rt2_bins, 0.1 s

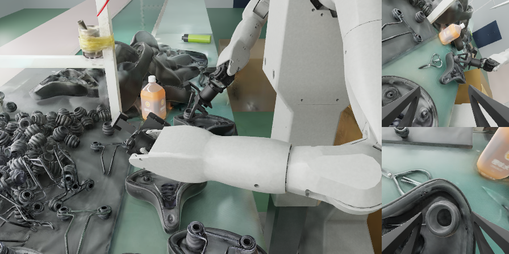R 382 -225 71, 64 6 -77, 9 -100 0, 75. L 494 159 201, 5 -93 -37, -54 -33 77, 76. Camera 376 971 682, 0 -87 -49, -100 0 0

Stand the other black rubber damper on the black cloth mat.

0 128 128 128 127 127 127 153 128 128 128 128 128 128 36
